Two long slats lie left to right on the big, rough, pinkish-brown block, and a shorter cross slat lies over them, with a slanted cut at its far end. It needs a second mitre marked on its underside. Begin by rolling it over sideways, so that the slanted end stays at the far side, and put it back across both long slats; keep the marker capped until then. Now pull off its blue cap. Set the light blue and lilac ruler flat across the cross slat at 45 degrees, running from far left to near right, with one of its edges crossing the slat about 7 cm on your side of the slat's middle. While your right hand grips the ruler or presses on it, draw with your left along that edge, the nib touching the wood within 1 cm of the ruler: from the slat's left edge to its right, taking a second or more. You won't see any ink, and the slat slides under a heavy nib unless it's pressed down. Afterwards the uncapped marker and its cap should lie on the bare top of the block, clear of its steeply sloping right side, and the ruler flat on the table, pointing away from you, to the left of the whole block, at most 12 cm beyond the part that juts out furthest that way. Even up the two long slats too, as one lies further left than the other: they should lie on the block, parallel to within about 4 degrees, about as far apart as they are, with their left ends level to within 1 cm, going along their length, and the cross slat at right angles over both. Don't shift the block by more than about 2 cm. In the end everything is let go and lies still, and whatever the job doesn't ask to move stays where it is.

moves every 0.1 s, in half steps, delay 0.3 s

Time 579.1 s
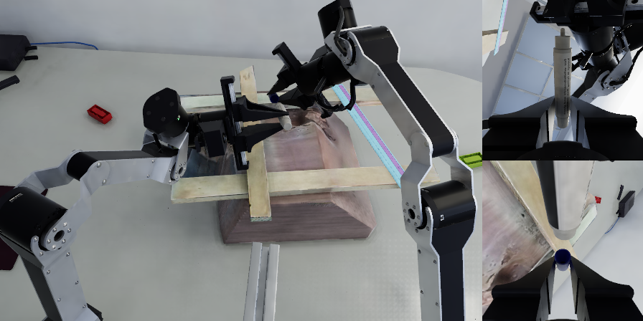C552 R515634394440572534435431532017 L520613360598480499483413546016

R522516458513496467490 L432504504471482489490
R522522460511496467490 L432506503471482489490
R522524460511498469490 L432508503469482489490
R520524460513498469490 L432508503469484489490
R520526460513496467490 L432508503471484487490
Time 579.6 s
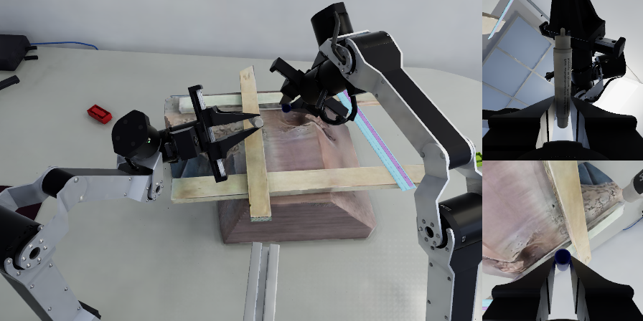C552 R522635389462581544417449522017 L507613359595474514471429564016

R520528460513496467490 L432510504471482487490
R520530462513496467490 L432512503471482489490
R520532462511496467490 L432512503471482489490
R519534464511498469490 L434512502469482489490
R519538466513498469490 L434514502469482489490
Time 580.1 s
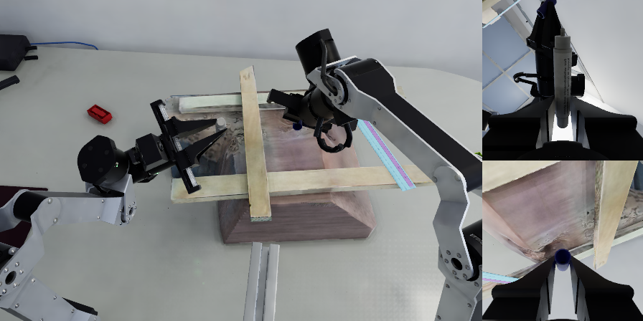C552 R529640382488582556404476515017 L490615359589471534456455578016

R511540473509496473490 L434514502471482489490
R506542477504496482490 L438514502473482491490
R505532485501498490490 L456510502481486494490
R503526488 L464508501485490493490
R501522492 L466510503485490493490
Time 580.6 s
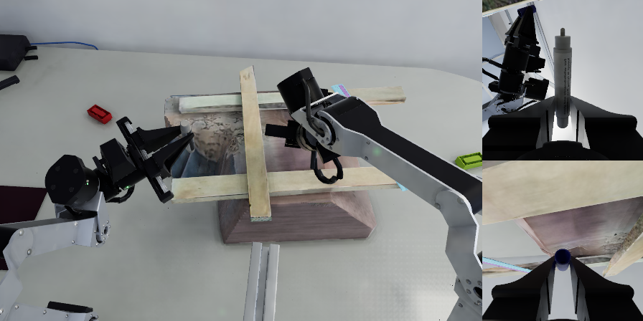C552 R533645377506576564401497512017 L477618359583474550444478580016

R501522492 L468512503485490495490
R501520492 L474508502487492495490
R501518492 L478506502491494495490
R501516494 L482508502492494497490
R501516494 L482510502492494497490
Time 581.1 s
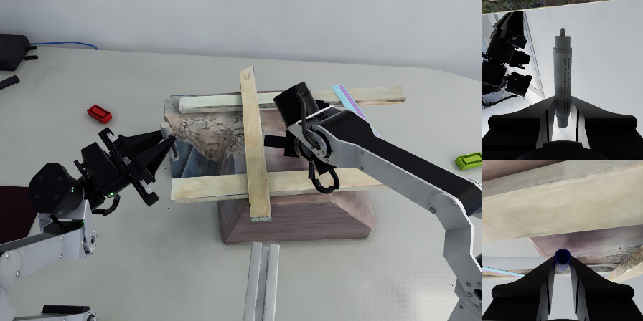C552 R533650376507576565401499512017 L469620359577478560437492578016

R501518492 L482508502492496497490
R501518492 L484510502492496497490
R501516492498500498514 L488506503494496499490
R501512494500500498512 L492504503
R499510494500500498509 L494500503
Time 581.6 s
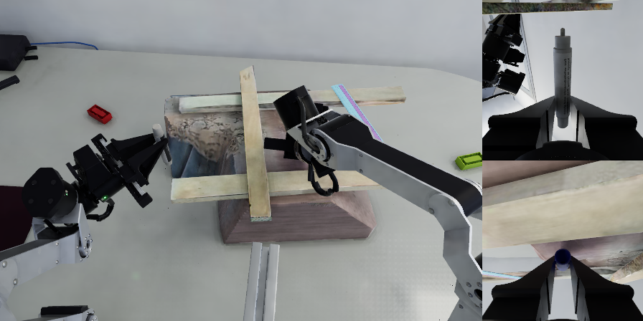C552 R533651376507576565401499512017 L466622359575479563435498576016

R499510492 L496500502
R499510492 L496500502
R501508494 L496500502
R502504498 L496500502
hold
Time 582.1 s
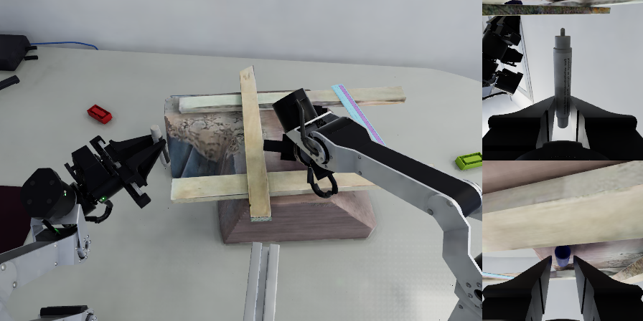C552 R533653376508576565401500512028 L466622359574480564435500576016

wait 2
R510460503500494502500
R521422506502490502500
R546416520506486503513
R561430532511482505513
R573452531508484503507
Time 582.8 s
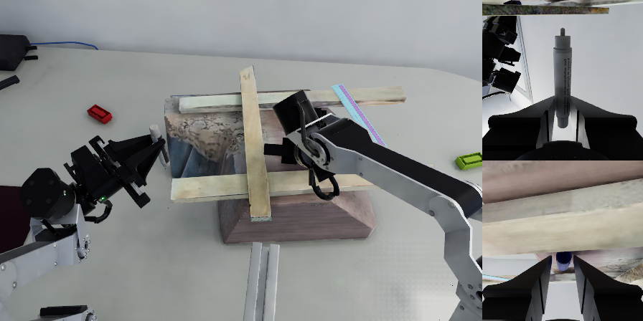C552 R534651374507577563400502508028 L465622359574480564434500575016

R575466529508484503510
R577478527508484503509
R581486524506484501505
R556492515502492500500
R549498513502494502500
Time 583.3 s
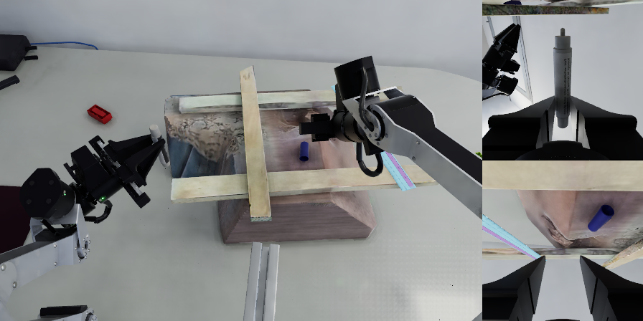C552 R547639381492573568401500489047 L465622359574480564434500575016

R544502514502486502500
R556504517504490500500
R548506514502494500500
R535508511500494502500
R525508508
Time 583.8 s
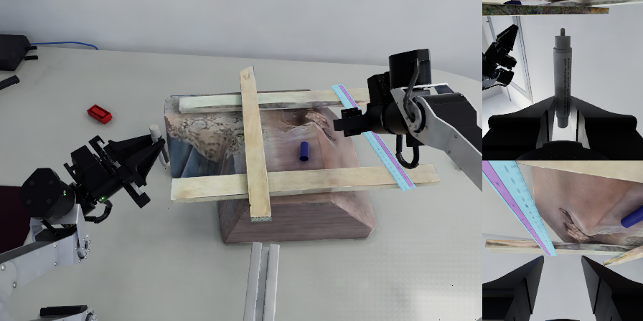C552 R559638385483571569403500476050 L465622359574480564434500575016

R519512506500498500500
R513514505
R515520505
R513520505498498500500
R512520503
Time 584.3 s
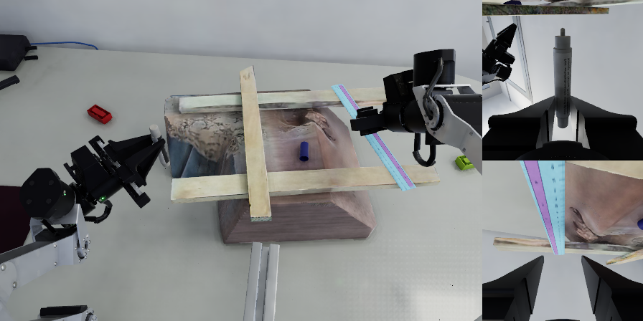C552 R565638387480570569404500472050 L465622359574480564434500575016

R514518503500498500500
R510514501
R508510501
R506506501
R506504501
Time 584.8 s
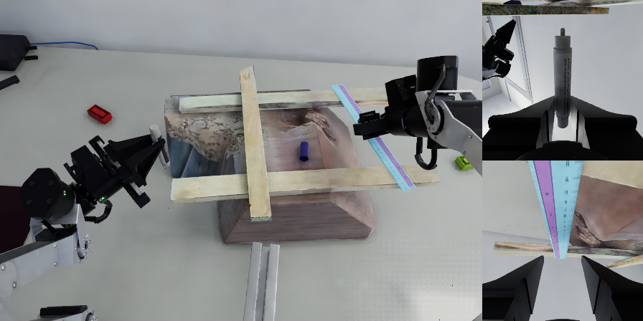C552 R567642387478569569405500470050 L465622359574480564434500575016

R506504501
R506504501
R504504502
hold
hold
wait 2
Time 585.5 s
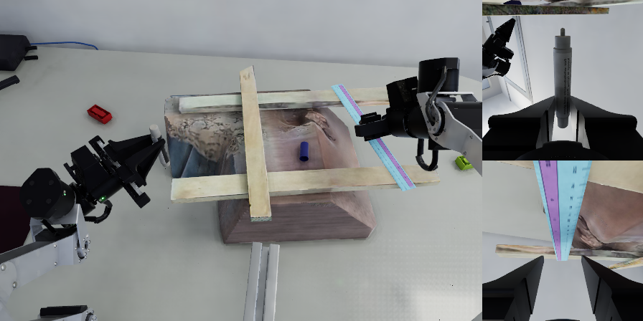C552 R567643387478570569405500470050 L465622359574480564434500575016

R500520500
R500542500
R500548496496500500495
R500540496496500500495
R500518498500500500474
R500508498500500500477
R500502498500500500488
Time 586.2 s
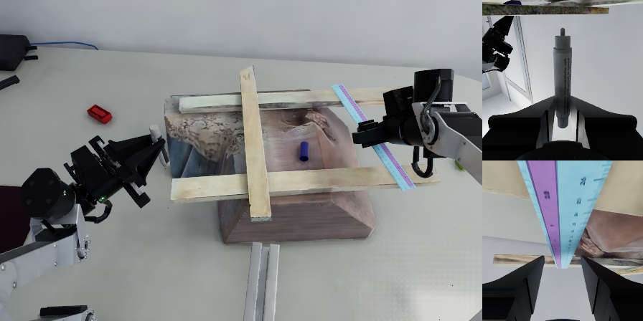C552 R567649388478569569405500470046 L465622359574480564434500575016

R500500498500500500495
R500500498500500500495
R500500498500500500495
R500502498498500500505
hold
R486464497500496500500
R473428495500492500500
R449428493502486500500
R425436495508482501500
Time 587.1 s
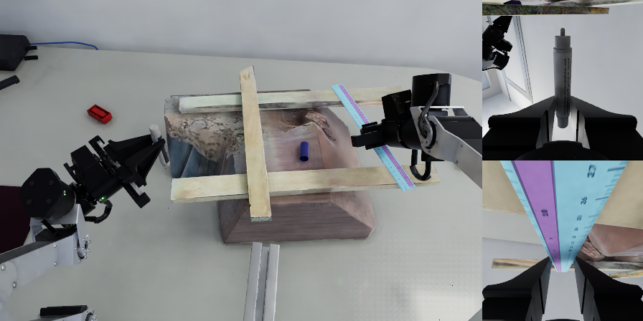C552 R567650387478570568405500470028 L465622359574480564434500575016

R419456490506480499500
R420468488504480500500
R420468488504480502500
R418470488504480502500
R418474488506480501500
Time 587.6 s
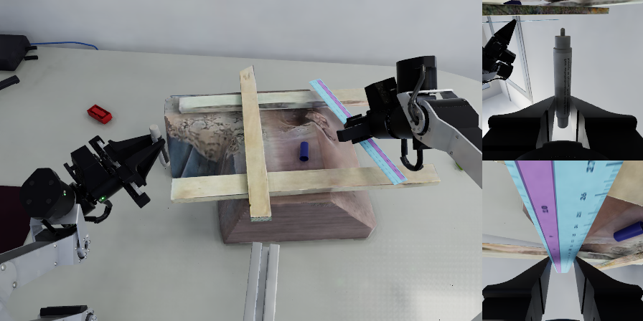C552 R555642384470571564409499459029 L465622359574480564434500575016

R418476488504480500500
R418480488504482500500
R416480488504482502500
R416486488502482502500
R418486488502482502500
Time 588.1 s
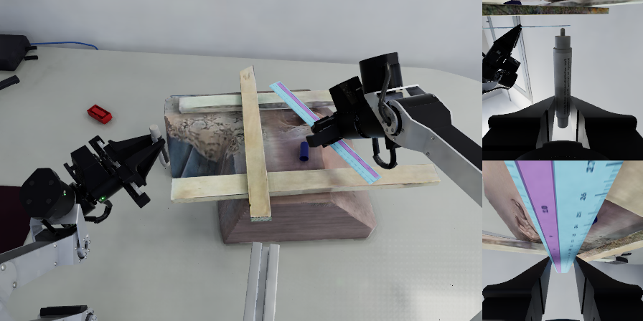C552 R535638380460571558418500443029 L465622359574480564434500575016

R422488487502482502500
R433492490502484500500
R443494493502488500500
R453494494502490502500
R461492496502492502500
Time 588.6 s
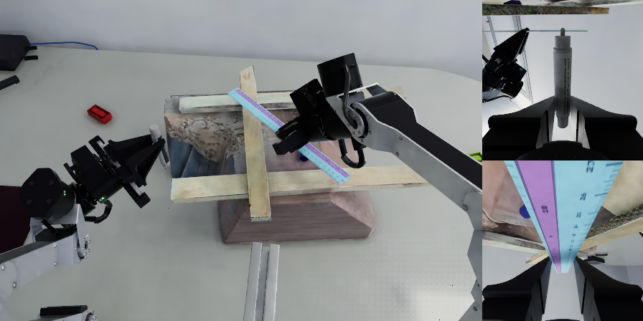C552 R519638376452570553426500433029 L465622359574480564434500575016

R472488499502494502500
R476492500
R478494500504496502500
R480498500502496502500
R480502498502496502500
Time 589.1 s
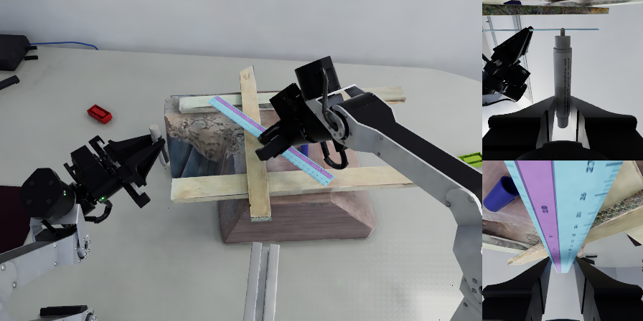C552 R511640375449571549430499428029 L465622359574480564434500575016

R480504498502496500500
R480504496500494500500
R486504497
R492500499
R494496499
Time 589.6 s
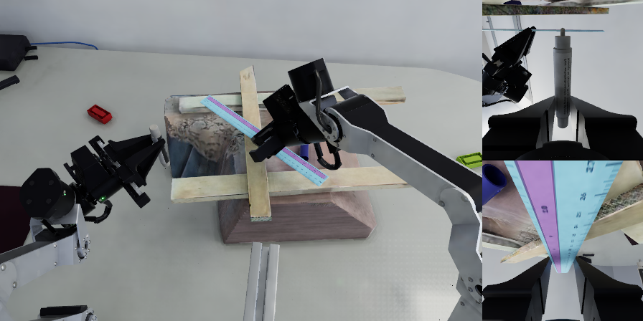C552 R507640375447570548432500427029 L465622359574480564434500575016

R494494499
R494494499
R494494499
R494494499
R496496500
R498496500
R498496502
R498496502
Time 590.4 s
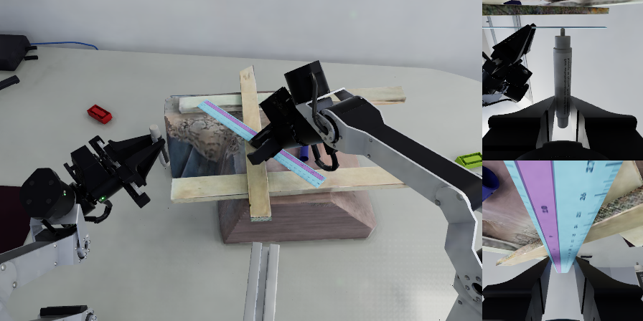C552 R507641374447570547433499426029 L465622359574480564434500575016

R498496502
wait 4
R500508500
R500514500
R500514498
R502522496
R504530496
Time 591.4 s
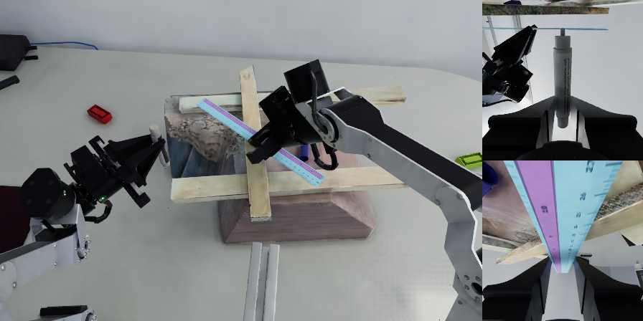C552 R506640375446569548433500425029 L465622359574480564434500575016

R506530495
R505526493
R504524496
R504520496498500498514
R504518496498500498513
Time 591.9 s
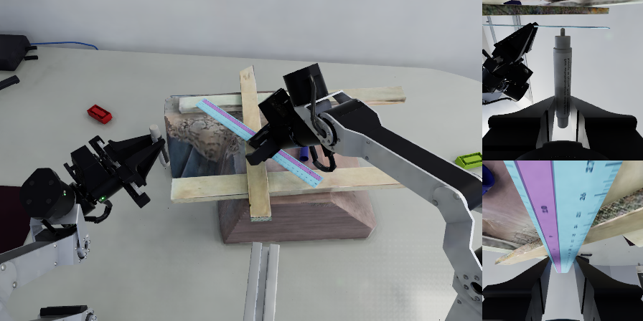C552 R506642375446569548433500425029 L465622359574480564434500575016

R506516495498502498508
R505516493
R505514493
R503512494
R504510496
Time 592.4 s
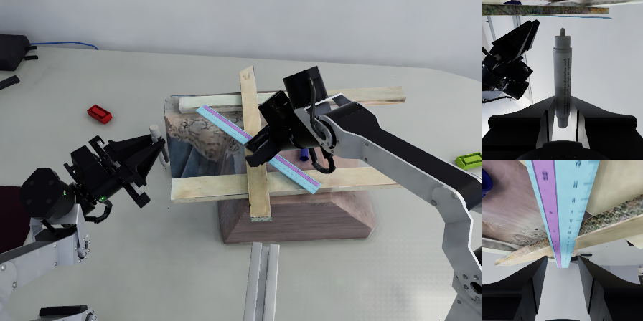C552 R506643375446569549433500425041 L465622359574480564434500575016

R502506498
hold
hold
hold
R500478500502490500500
